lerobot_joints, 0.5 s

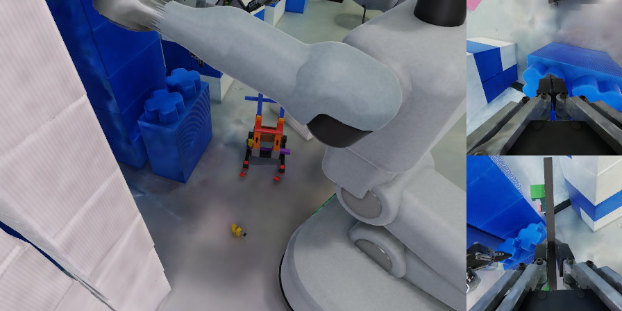R joints -8 39 -7 113 134 -39 65, 588 -143 585, 68 36 -64, 13 -92 -38, 11. L joints -52 -61 94 -85 -19 -3 52, 588 58 461, 26 -23 -94, -57 75 -34, 1. Camera -143 566 1000, 50 -44 -75, -66 -75 0
{"right_j1.pos": -7.6, "right_j2.pos": 39.4, "right_j3.pos": -7.1, "right_j4.pos": 113.2, "right_j5.pos": 134.0, "right_j6.pos": -39.2, "right_j7.pos": 64.9, "right_grip.pos": 11, "left_j1.pos": -52.1, "left_j2.pos": -61.1, "left_j3.pos": 94.0, "left_j4.pos": -85.2, "left_j5.pos": -18.5, "left_j6.pos": -3.5, "left_j7.pos": 52.4, "left_grip.pos": 1}

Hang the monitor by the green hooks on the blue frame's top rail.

{"right_j1.pos": 10.8, "right_j2.pos": 31.1, "right_j3.pos": -34.7, "right_j4.pos": 108.1, "right_j5.pos": 124.6, "right_j6.pos": -41.5, "right_j7.pos": 42.1, "right_grip.pos": 0, "left_j1.pos": -55.8, "left_j2.pos": -60.1, "left_j3.pos": 95.1, "left_j4.pos": -97.7, "left_j5.pos": -10.6, "left_j6.pos": -3.0, "left_j7.pos": 49.0, "left_grip.pos": 38}
